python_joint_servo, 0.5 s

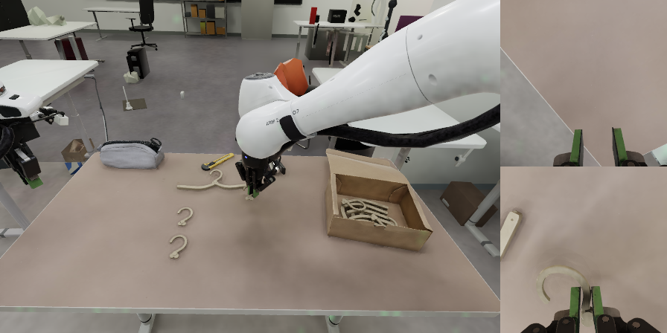R joints 17 18 24 -111 -9 128 90, 474 -24 66, -1 0 -100, -68 -74 0, 9. L joints -25 -37 34 -144 22 111 29, 374 506 182, 0 0 -100, -51 -86 0, 29. Camera -75 4 577, 80 -2 -60, 0 -100 3
right.servo_j([0.292, 0.321, 0.414, -1.932, -0.164, 2.225, 1.575])
right.gripper.move(0.009)
left.servo_j([-0.436, -0.652, 0.599, -2.512, 0.384, 1.941, 0.506])
left.gripper.move(0.029)

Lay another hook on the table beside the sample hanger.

right.servo_j([0.309, 0.351, 0.395, -1.961, -0.194, 2.290, 1.580])
right.gripper.move(0.000)
left.servo_j([-0.434, -0.654, 0.596, -2.514, 0.384, 1.942, 0.506])
